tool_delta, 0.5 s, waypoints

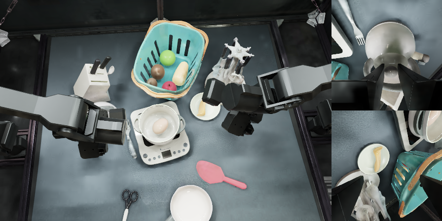R 144 695 320, -45 82 36, -84 -52 13, 85. L -201 715 272, -4 90 43, -99 1 -10, 17. Camera 823, 0 92 39, 100 1 0

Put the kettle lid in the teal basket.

R500500500500501500501 L515499476504502508483
